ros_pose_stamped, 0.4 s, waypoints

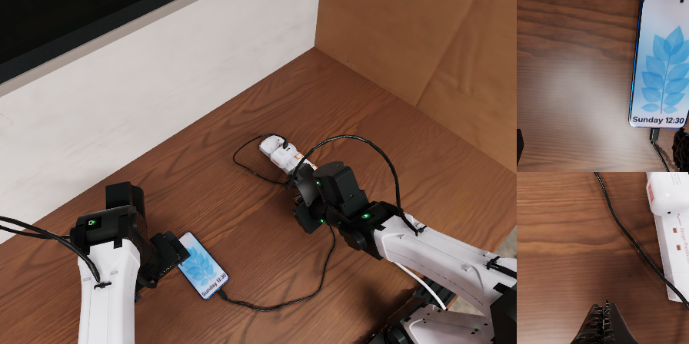R 340 -280 101, 69 -1 -73, 0 -100 2, 0. L 398 48 116, -2 0 -100, 1 -100 0, 89. Camera 144 -3 784, 39 -33 -86, -66 -75 -1
right_pose: {position: {x: 0.3395, y: -0.2799, z: 0.1005}, orientation: {x: 0.929, y: 0.003, z: 0.369, w: 0.007}}
right_gripper: {position: 0.0000}
left_pose: {position: {x: 0.3984, y: 0.0479, z: 0.1157}, orientation: {x: -1.000, y: -0.006, z: 0.009, w: 0.000}}
left_gripper: {position: 0.0893}

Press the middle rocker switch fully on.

right_pose: {position: {x: 0.4053, y: -0.3927, z: 0.0885}, orientation: {x: 0.927, y: 0.088, z: 0.362, w: -0.042}}
left_pose: {position: {x: 0.3995, y: 0.0503, z: 0.1173}, orientation: {x: -1.000, y: -0.007, z: 0.006, w: 0.003}}
left_gripper: {position: 0.0898}
